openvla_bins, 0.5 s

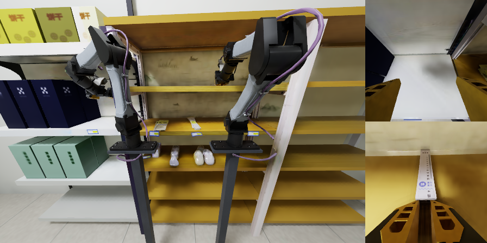R 240 -244 701, 1 22 97, 100 -1 -1, 15. L -504 -161 709, 2 28 96, 100 -3 -1, 93. Camera 264, -2 -95 -31

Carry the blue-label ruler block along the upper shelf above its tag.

129 105 149 122 128 128 181 128 128 128 128 128 128 255
